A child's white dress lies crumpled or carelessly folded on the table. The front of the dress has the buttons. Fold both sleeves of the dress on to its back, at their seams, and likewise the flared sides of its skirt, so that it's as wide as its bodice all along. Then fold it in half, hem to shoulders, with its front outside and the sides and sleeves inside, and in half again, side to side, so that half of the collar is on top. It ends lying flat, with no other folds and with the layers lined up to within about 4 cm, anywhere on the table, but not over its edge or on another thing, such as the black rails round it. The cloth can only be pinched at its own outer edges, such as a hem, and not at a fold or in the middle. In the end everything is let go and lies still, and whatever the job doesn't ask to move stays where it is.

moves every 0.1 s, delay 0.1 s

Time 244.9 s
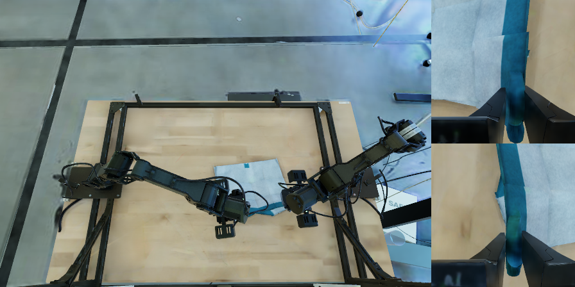C566 R569736300477597499491499600012 L514737293531595505510501401012

R501513495 L500513494
R501513495500499500490 L500514495
R501514496 L500515496500499501490
R501515497 L500516496
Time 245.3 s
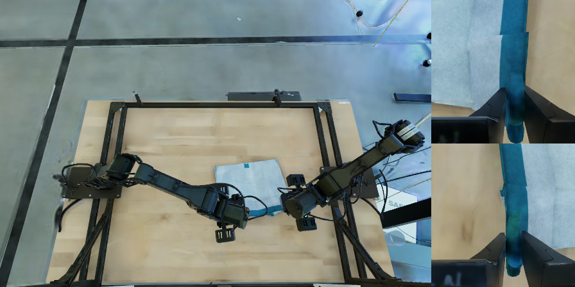C566 R569742298477597498490500600012 L514742291530595505511502401012

R500515497 L499515496
R500515497 L500516496
R500515497 L500515496
R500514498 L499515497
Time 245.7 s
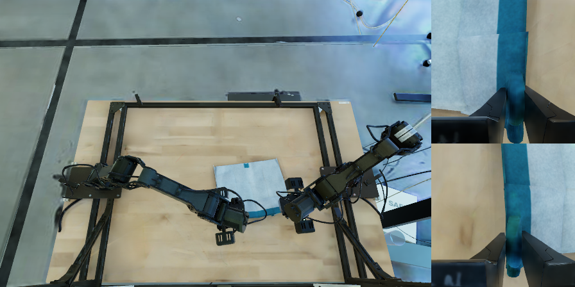C566 R569747296477597498490500599012 L514748289530595505511502401012

R500515498 L499515497
R500515498 L499516498
R500515499 L500516498
R500514499 L500515499
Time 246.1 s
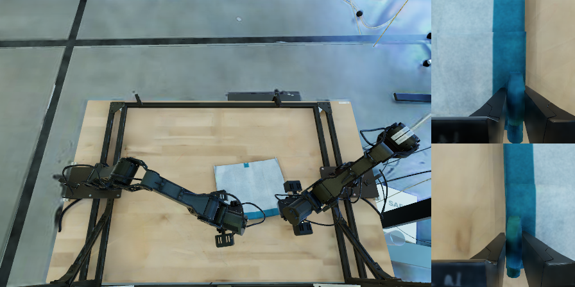C566 R569753295477597498490500599012 L514754288530595505511502401012

R500508499501499500528 L499509499501499500527
R500503500501499500528 L499504500500499500527
R500500500500500500522 L499501500500500500521
R500500500500500500505 L500501501500500500505
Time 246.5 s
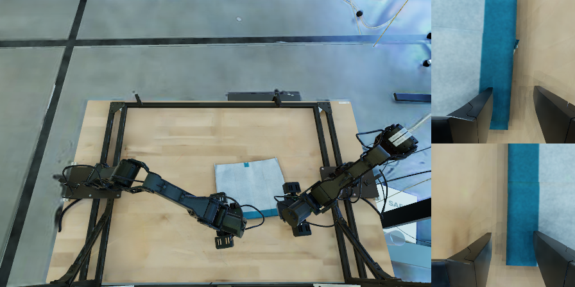C566 R569756295476597499489499599036 L514757287530595505512502401035

hold
hold
hold
R501495500 L498495501
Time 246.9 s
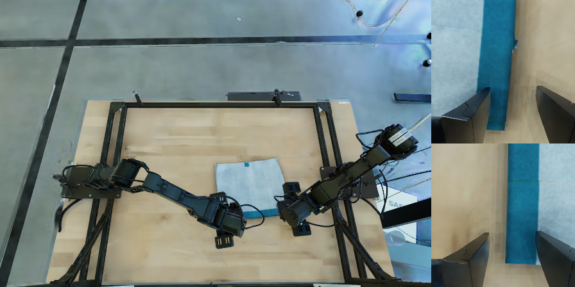C566 R569756295476597499490499599038 L514757287530595505512502401037

R503489501 L496489500
R503485500 L495485499
R502484500 L496485499
R502485500 L496485499
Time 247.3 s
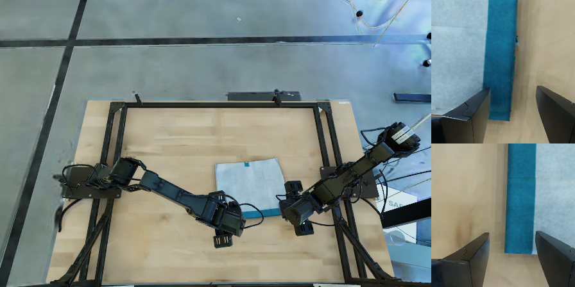C566 R570752295477597499489499599038 L512753288530595506512502401037

R503485500 L497484499
R503485500 L496484499
R503487500 L497486499
R501493500 L498493499
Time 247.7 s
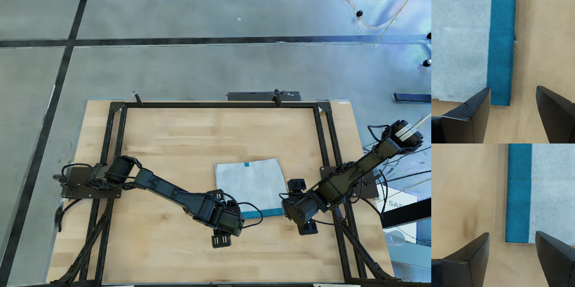C566 R572746295477597499489499599038 L511747288530595506512502401037

R500498500 L501497499
hold
hold
hold
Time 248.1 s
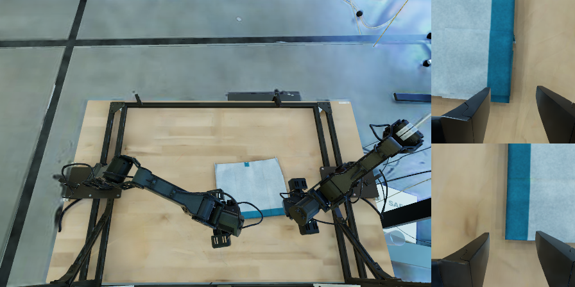C566 R572745295477597499489499599038 L511746287530595506512502401037

hold
L499499500
L496498501501500498500
L493495500501501496500
L489492500501501494500
L486490501502501492500
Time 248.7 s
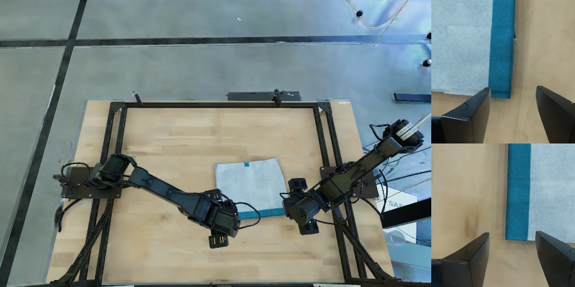C566 R572745295476597499489499599038 L509745287533594506511503401037

L482489502502501490500
L479490503502501489500
L475491505502500488500
L473492508502500488500
